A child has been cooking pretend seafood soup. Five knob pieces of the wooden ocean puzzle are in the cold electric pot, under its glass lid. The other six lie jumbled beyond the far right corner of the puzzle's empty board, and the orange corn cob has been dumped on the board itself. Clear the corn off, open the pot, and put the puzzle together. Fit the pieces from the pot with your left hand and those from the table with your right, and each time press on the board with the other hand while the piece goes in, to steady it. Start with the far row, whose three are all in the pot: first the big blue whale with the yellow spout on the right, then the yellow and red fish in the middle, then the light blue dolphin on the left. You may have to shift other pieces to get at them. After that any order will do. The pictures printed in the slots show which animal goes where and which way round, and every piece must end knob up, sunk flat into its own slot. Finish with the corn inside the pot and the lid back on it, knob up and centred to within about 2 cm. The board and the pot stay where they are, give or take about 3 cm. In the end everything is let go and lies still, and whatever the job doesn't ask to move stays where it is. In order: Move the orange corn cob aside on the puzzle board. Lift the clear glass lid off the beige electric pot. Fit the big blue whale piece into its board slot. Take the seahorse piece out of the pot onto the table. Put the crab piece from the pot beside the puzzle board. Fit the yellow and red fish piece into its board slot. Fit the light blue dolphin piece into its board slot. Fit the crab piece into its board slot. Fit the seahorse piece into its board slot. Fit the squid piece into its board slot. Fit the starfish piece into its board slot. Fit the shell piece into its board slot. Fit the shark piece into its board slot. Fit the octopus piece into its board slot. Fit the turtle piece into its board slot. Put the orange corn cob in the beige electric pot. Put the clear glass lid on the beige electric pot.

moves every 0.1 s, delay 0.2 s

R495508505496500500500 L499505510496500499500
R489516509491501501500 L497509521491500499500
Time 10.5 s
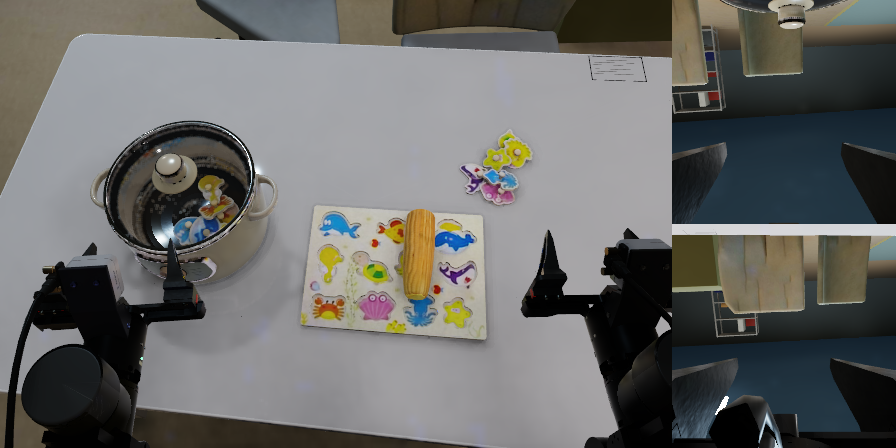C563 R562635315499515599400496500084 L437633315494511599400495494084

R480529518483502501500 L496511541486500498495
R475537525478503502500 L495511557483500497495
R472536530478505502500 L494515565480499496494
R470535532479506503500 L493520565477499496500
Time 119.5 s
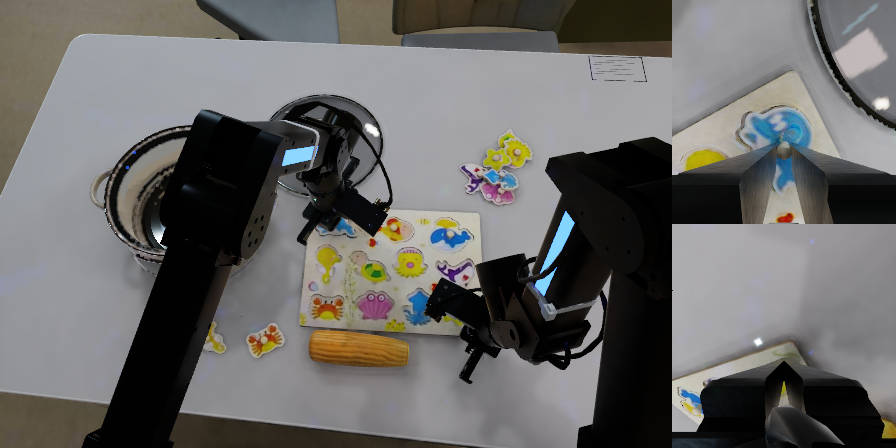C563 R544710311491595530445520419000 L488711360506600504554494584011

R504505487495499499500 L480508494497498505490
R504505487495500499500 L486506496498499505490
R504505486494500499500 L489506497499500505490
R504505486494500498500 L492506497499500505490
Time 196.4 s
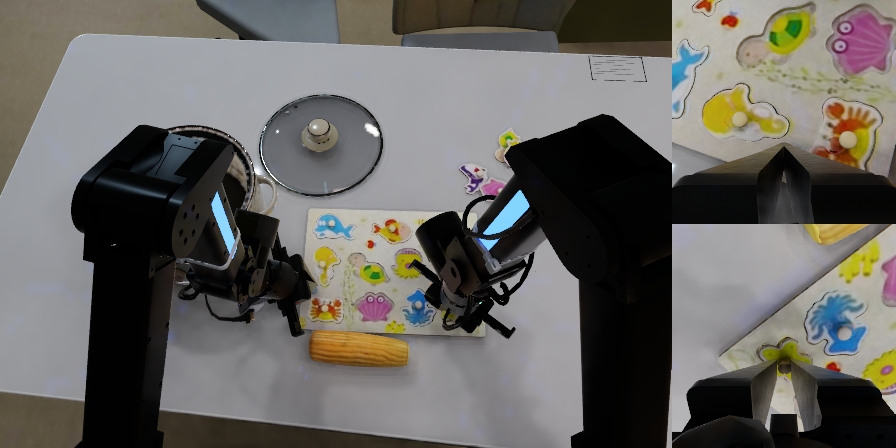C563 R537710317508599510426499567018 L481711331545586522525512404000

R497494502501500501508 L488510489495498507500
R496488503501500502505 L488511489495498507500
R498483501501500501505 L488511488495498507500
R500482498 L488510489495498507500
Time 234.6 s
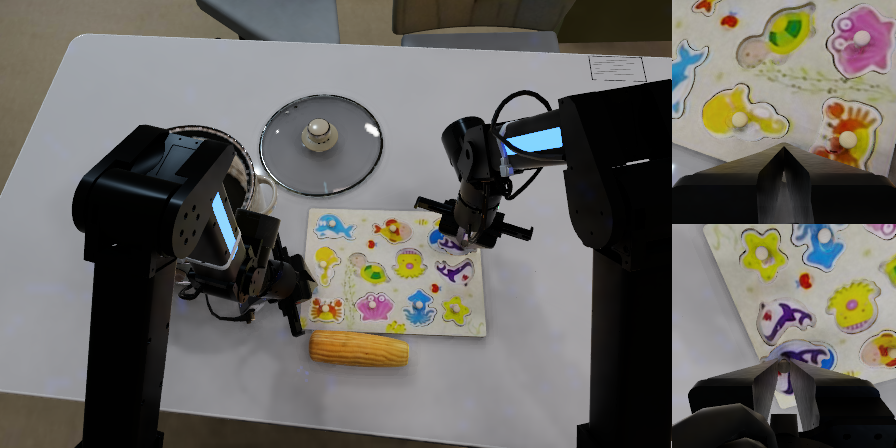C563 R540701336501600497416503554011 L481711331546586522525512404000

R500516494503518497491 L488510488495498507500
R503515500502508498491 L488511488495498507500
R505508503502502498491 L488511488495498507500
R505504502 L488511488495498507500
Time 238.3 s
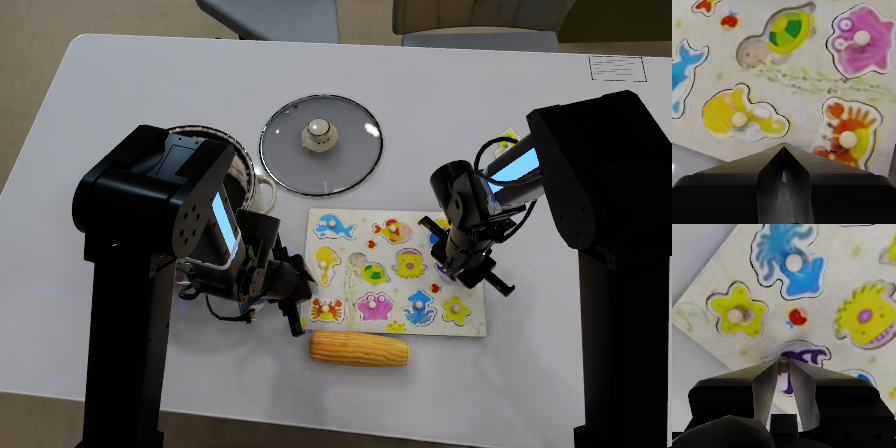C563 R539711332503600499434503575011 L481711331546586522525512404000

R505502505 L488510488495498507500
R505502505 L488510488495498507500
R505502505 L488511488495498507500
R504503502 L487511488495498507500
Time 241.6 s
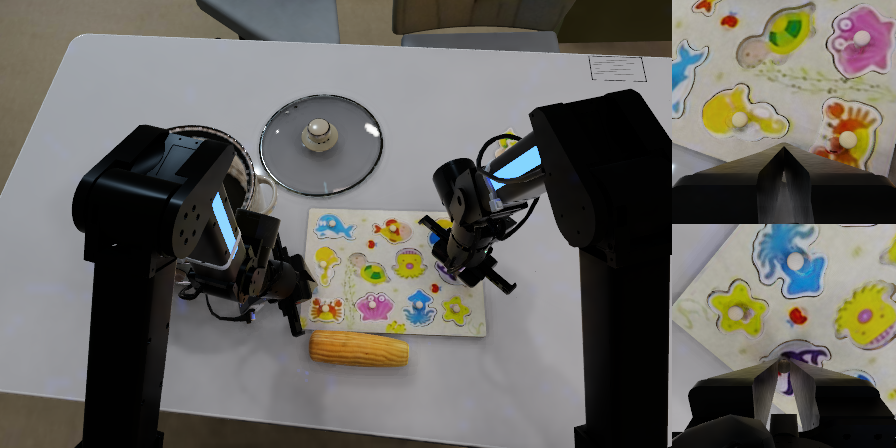C563 R539711332501600497433503574010 L481711331546586522525512404000

R502505497 L488511488495498507500
R502505496 L488511488495498507500
R502505496 L487510488495498507500
R502505497 L488510488495498507500
R502504497 L488511488495498507500
R502505496 L488511488495498507500
R502505497 L488511488495498507500
R501502498500500499514 L488510488495498507500
R500500500500500500508 L487511488495498507500
R500499500500500500510 L487511488495498507500
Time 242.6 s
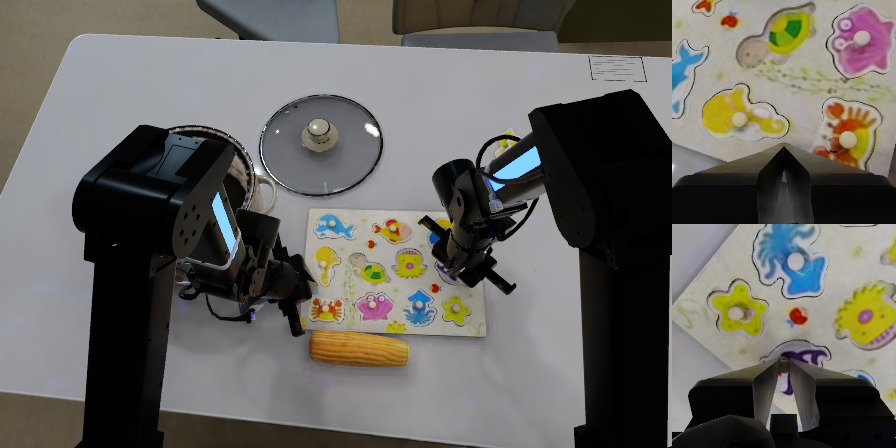C563 R539711332502600498433503574012 L481711331546586522525512404000

R501499499499500499505 L488511488495498507500
R501493499499500499507 L488511488495498507500
R500488500500500500505 L488511488495498507500
R499482503501501500505 L488510488495498507500
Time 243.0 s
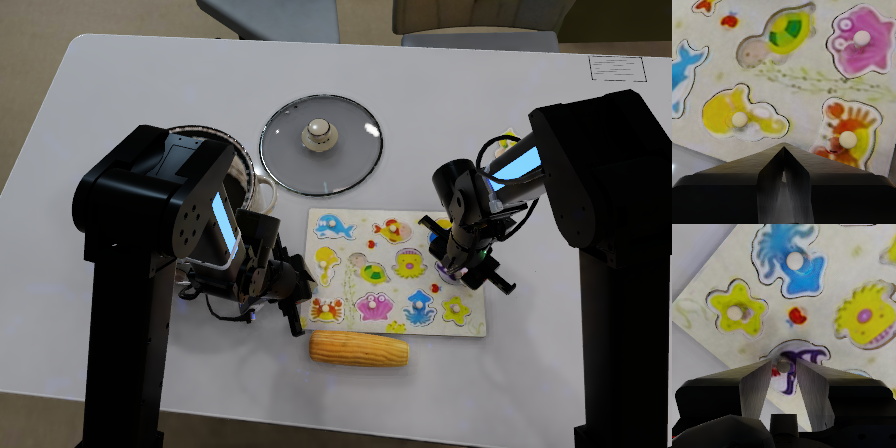C563 R540711332502600497433504574024 L481711331546586522525512404000

R499480503 L488511488495498507500
R500482504501497500500 L488511488495498507500
R501484507501493501500 L487511488495498507500
R508487518503477501500 L487510488495498507500
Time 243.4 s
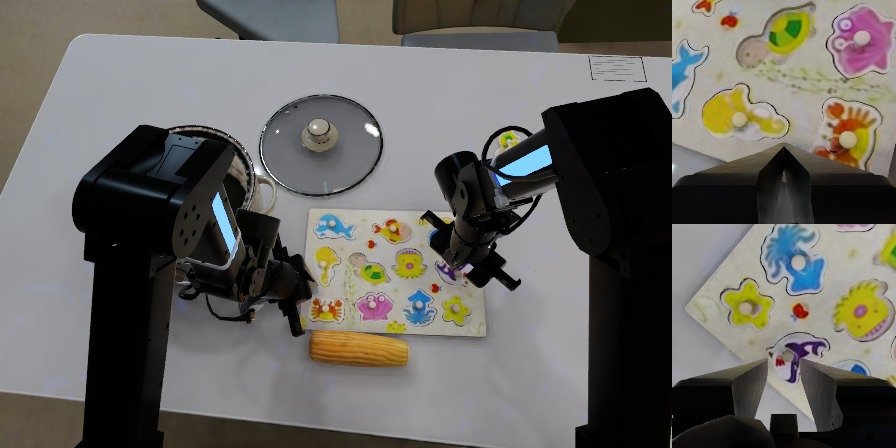C563 R540705332502600497433504574029 L481711331546586522525512404000

R514488530505463502500 L488511488495498507500
R517491538506450503500 L488511488495498507500
R518494540506444502500 L488510488495498507500
R518497540507441501500 L488511488495498507500
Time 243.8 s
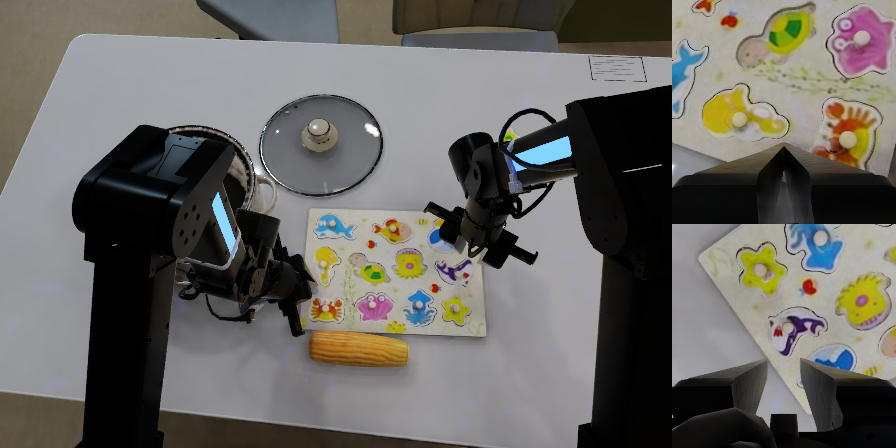C563 R546701341501600502410500543029 L481711331546586522525512404000

R518497540508440501500 L488511488495498507500
R517497541508440500500 L487511488495498507500
R517496542509440499500 L487510488495498507500
R516496541510440498500 L488511488495498507500
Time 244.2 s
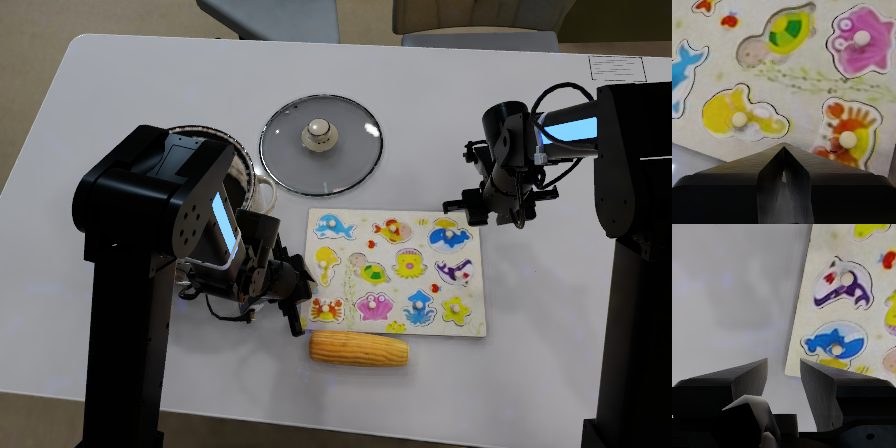C563 R555701355498600508404500473029 L481711331546586522525512404000

R516497540510440497500 L488511488495498507500
R516497541510440496500 L488511488495498507500
R515496540511440496500 L488510488495498507500
R515496540512440495500 L488511488495498507500
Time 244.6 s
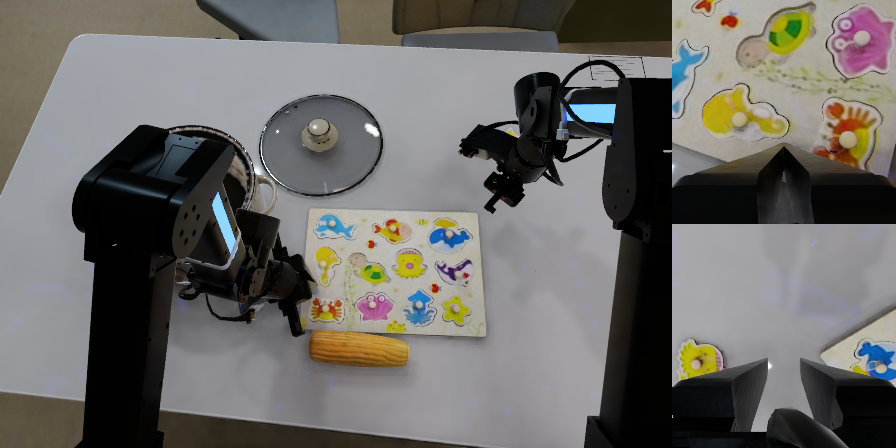C563 R564700370495599515446510416029 L481711331546586522525512404000

R514497540512441494500 L488511488495498507500
R512499537512444494500 L487510488495498507500
R511500534511447494500 L487511488495498507500
R505508523508462496500 L488511488495498507500
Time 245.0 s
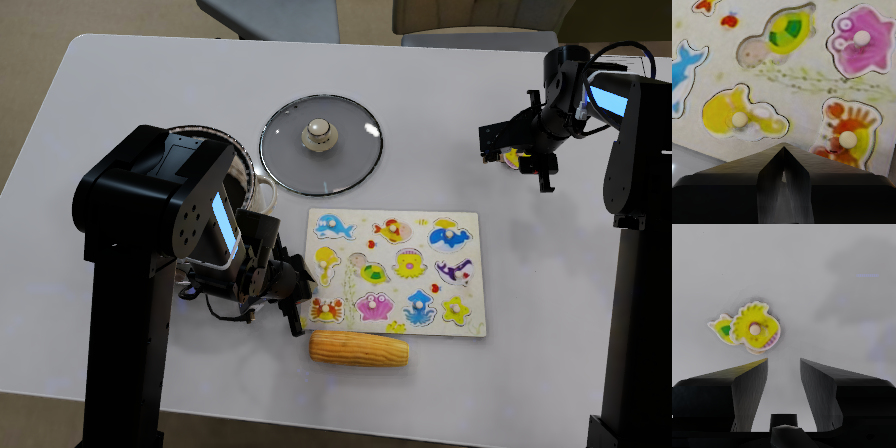C563 R572700385490597524515525404029 L481711331546586522525512404000

R500517513505475498500 L488511488495498507500
R494517506503487501500 L488511488495498507500
R493513504502495503500 L488511488495498507500
R494504505502498503500 L488511488495498507500
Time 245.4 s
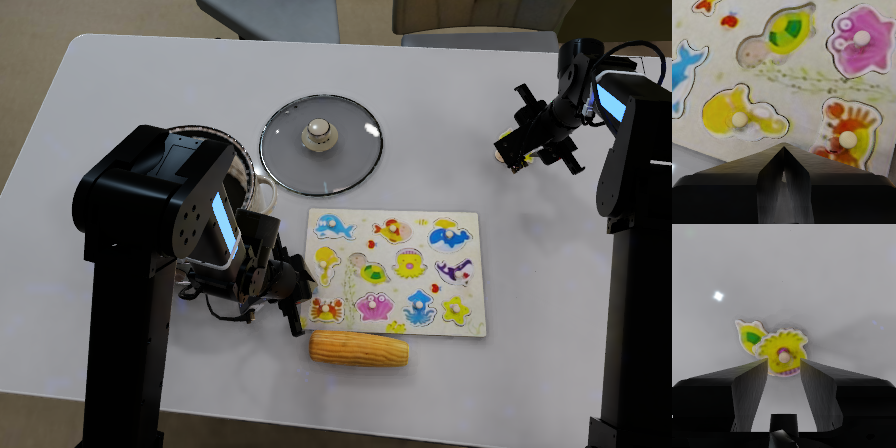C563 R576706390487596524549527417029 L481711331546586522525512404000

R494500505502499503500 L488511488495498507500
R494497505502499503500 L488510488495498507500
R494497505502499503500 L487511488495498507500
R494497505502499503500 L487511488495498507500
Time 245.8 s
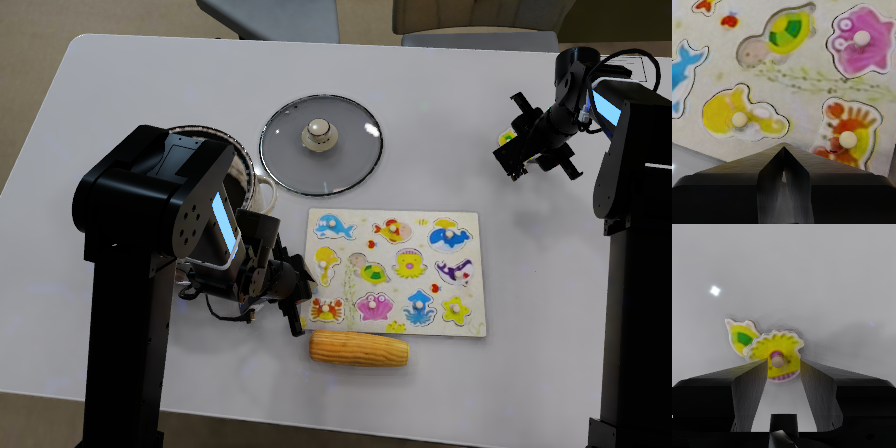C563 R576708390487596524549527418029 L481711331546586522525512404000

R494497505502499503500 L488510488495498507500
R495498503 L488511488495498507500
R497499502 L488511488495498507500
R498500501 L488511488495498507500
L488511488495498507500
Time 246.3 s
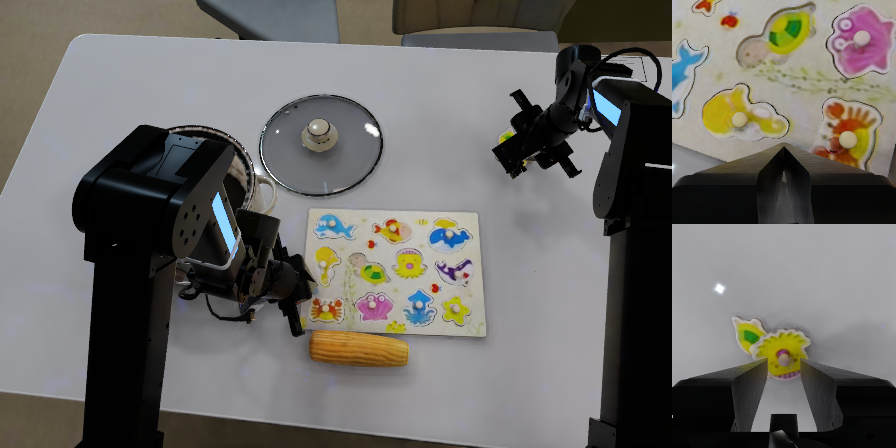C563 R575707391485595525549530418029 L481711331546586522525512404000

L487511488495498507500
L487510488495498507500
L488511488495498507500
L488511488495498507500
R499503499497500503500 L488511488495498507500
R498506498494499506500 L488511488495498507500
R499506494493499506500 L488511488495498507500
R501507492494499503500 L487511488495498507500
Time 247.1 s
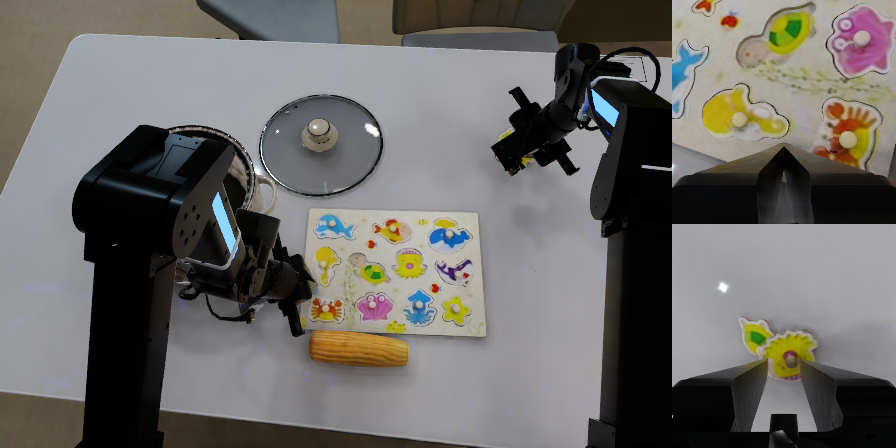C563 R574707393481595525549531419029 L481711331546586522525512404000

R501507495497500501500 L487511488495498507500
R500506497 L488511488495498507500
R500506498 L488510488495498507500
R501507498 L488511488495498507500
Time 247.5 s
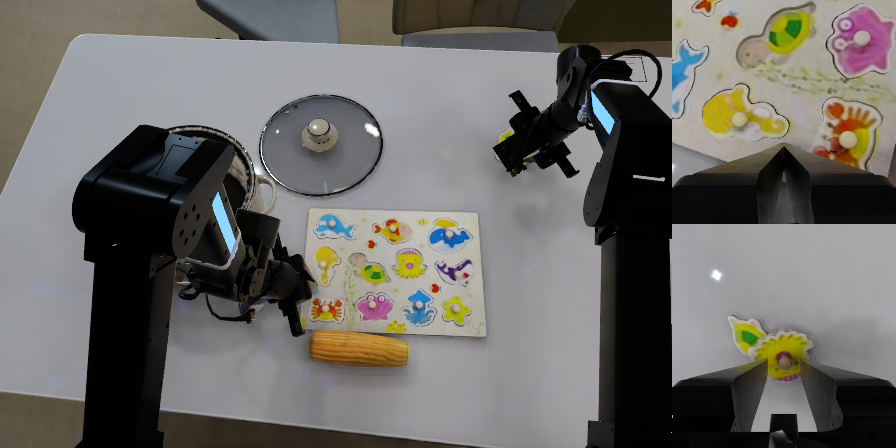C563 R574710391478595520549529417029 L481711331546586522525512404000

R501508498 L488511488495498507500
R500500500500500500500 L488511488495498507500
R500500500 L488511488495498507500
L487511488495498507500
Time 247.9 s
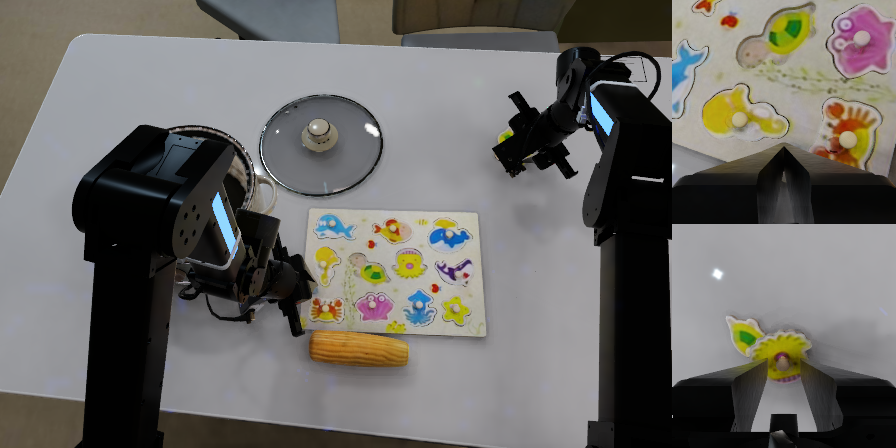C563 R573710392478595521549530418029 L481711331546586522525512404000

L487510488495498507500
R501500498500500500484 L488511488495498507500
R501499498500500500484 L488511488495498507500
R501499498499500500478 L488511488495498507500
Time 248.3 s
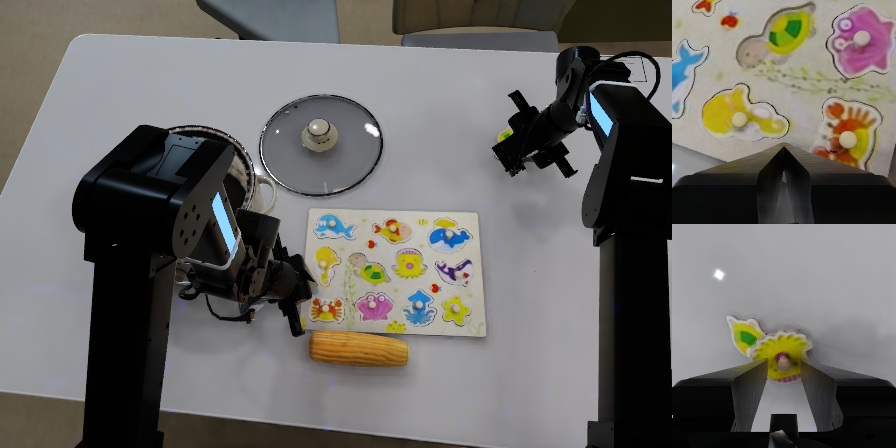C563 R573710392478595522549530418023 L481711331546586522525512404000

R501499499499500500486 L488511488495498507500
R502499499499500499490 L488510488495498507500
R501500499500500499490 L488511488495498507500
R501500499500501500490 L488511488495498507500
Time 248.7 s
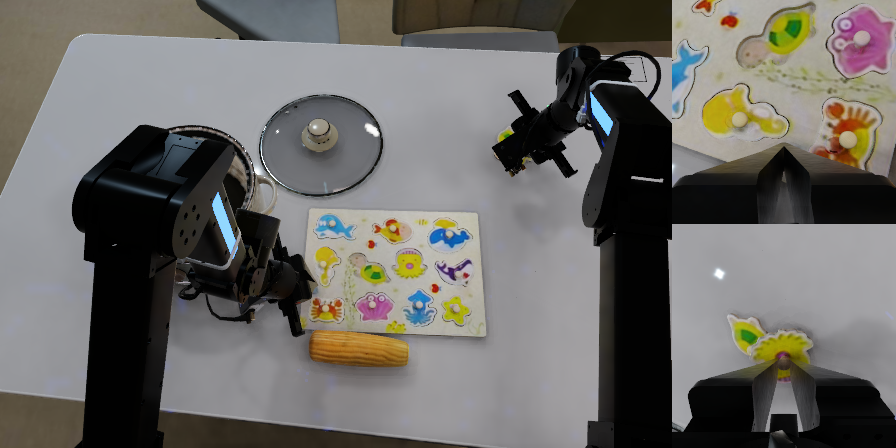C563 R573710392477595521549530418011 L481711331546586522525512404000

R501495500 L487510488495498507500
R501491500 L487510488495498507500
R501482500 L488511488495498507500
R501476500 L488511488495498507500
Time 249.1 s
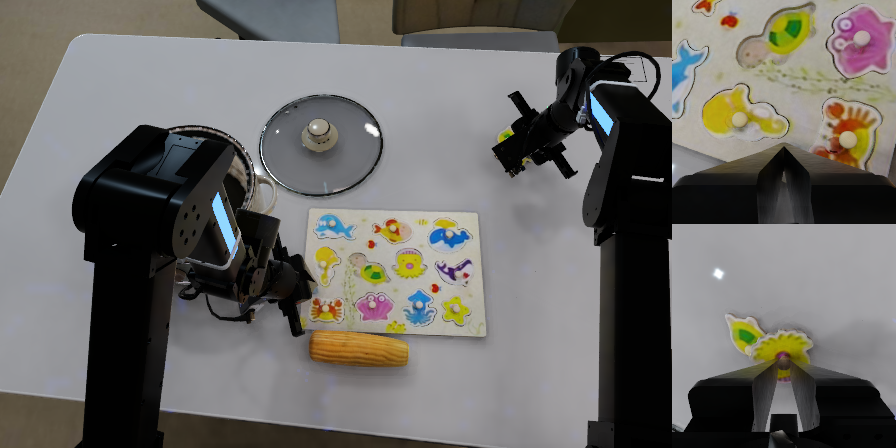C563 R573710392477595521549530418011 L481711331546586522525512404000

R501473500 L488510488495498507500
R500473500 L488511488495498507500
R500483499 L488511488495498507500
R500492500 L488511488495498507500
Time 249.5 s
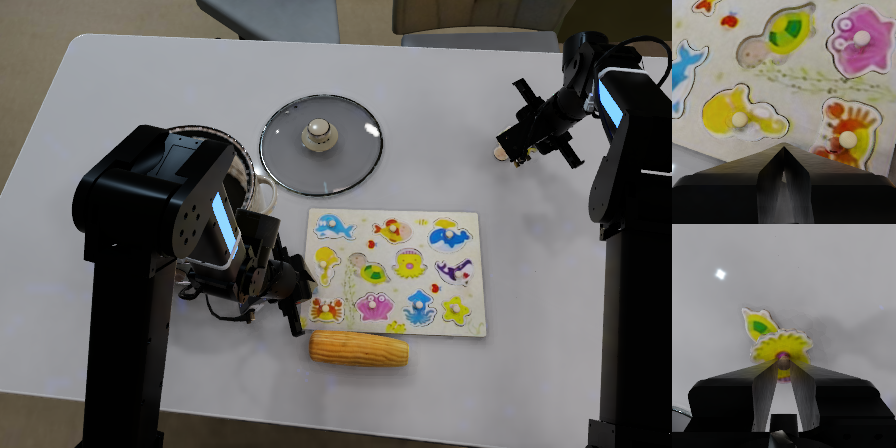C563 R573702392478595522549530418011 L481711331546586522525512404000

R500497500 L487510488495498507500
R500497501 L487511488495498507500
R500497501 L488511488495498507500
R500497501 L488511488495498507500
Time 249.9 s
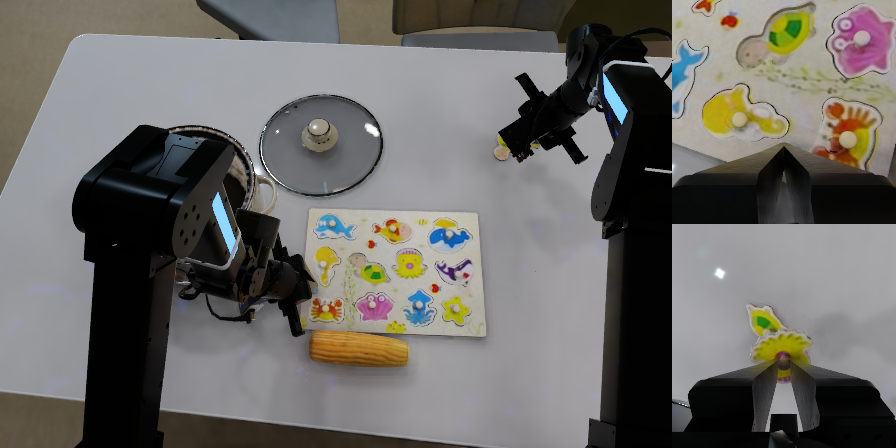C563 R574699392477595521549530418011 L481711331546586522525512404000

R500497501 L488511488495498507500
R500498501 L488511488495498507500
L488511488495498507500
L488511488495498507500
L487510488495498507500
R496497496499504500490 L487511488495498507500
R492494492497509501490 L488511488495498507500
R479495482493526502490 L488510488495498507500
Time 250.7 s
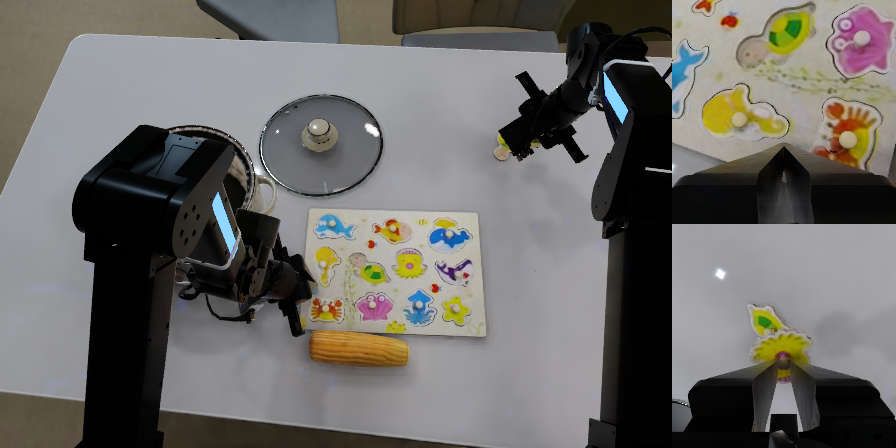C563 R573699391478595521547529417011 L481711331546586522525512404000

R468498471490541504490 L488511488495498507500
R459502465489552504490 L488511488495498507500
R457504464489558504490 L488510488495498507500
R459505464491561504490 L488511488495498507500
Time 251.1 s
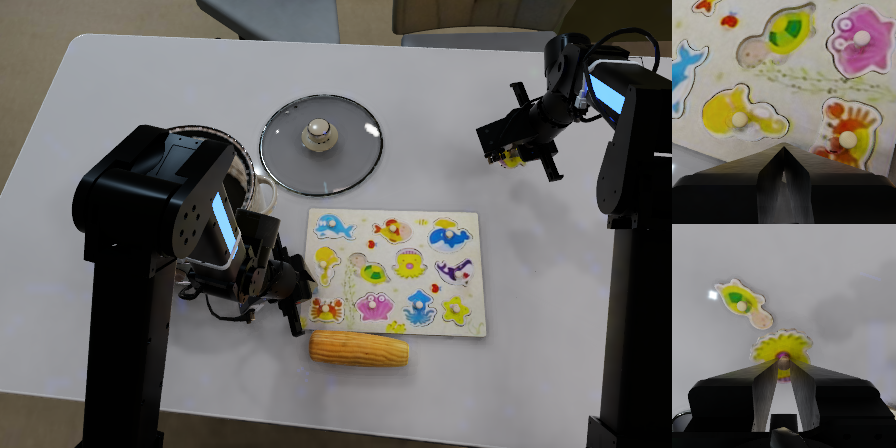C563 R562697379483597516507517402011 L481711331546586522525512404000

R460504463492561503490 L488511488495498507500
R460504464493562503490 L487511488495498507500
R459504464494562503490 L487511488495498507500
R459504463495562502490 L488510488495498507500
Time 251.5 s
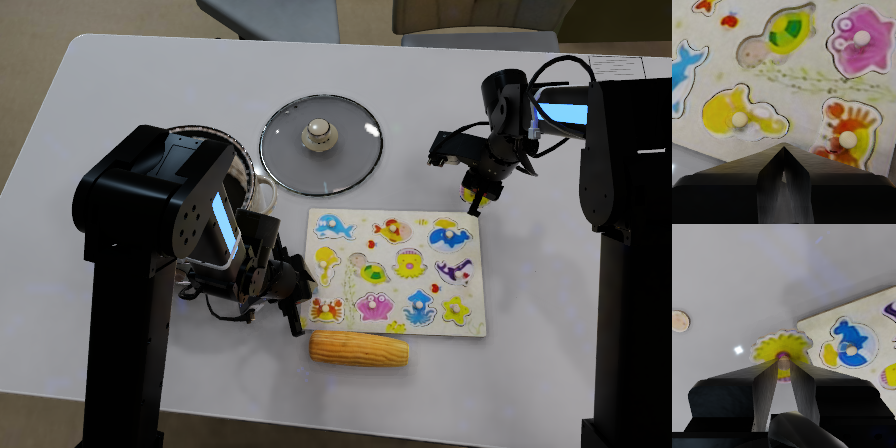C563 R547699364491599512446505416011 L481711331546586522525512404000

R459504463496563501490 L488510488495498507500
R460505463498562500490 L488511488495498507500
R461505464499561499490 L488511488495498507500
R471511474500548499490 L488511488495498507500
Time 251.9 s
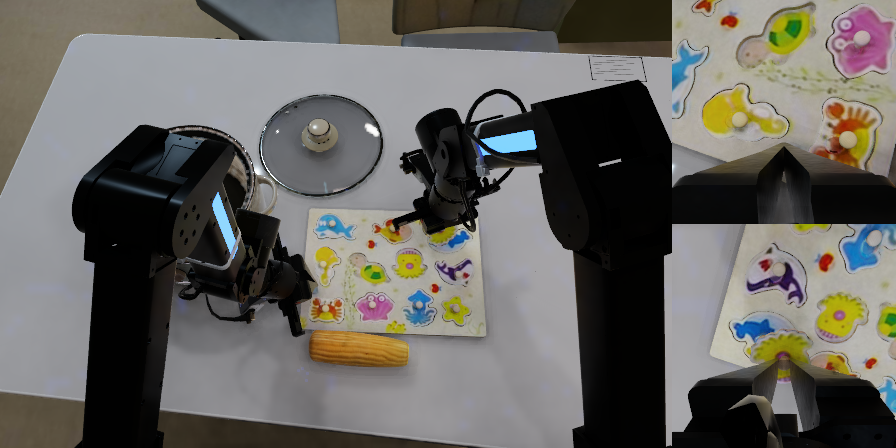C563 R528701346499600507401500484011 L481711331546586522525512404000

R482516483501536499490 L487511488495498507500
R496518493501520498490 L487511488495498507500
R502516499501509498490 L488511488495498507500
R503509503502503498490 L488511488495498507500
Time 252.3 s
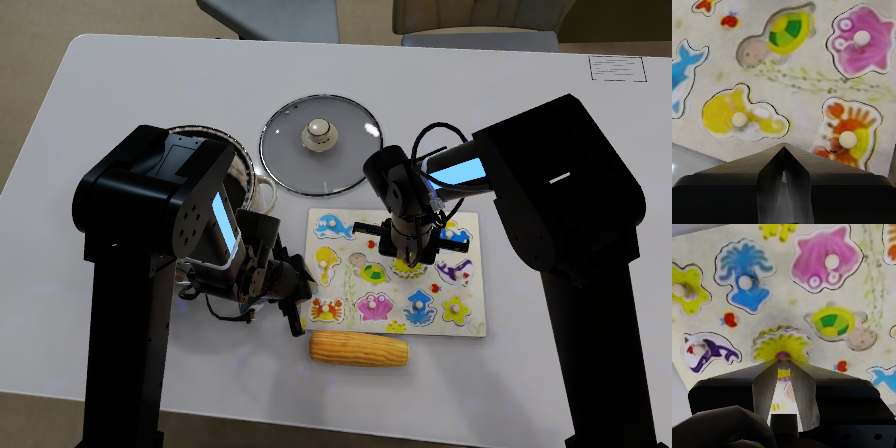C563 R519705338503600505404501528011 L481711331546586522525512404000

R504504504 L488510488495498507500
R504501504 L488511488495498507500
R504501503 L488511488495498507500
R504501503 L488510488495498507500
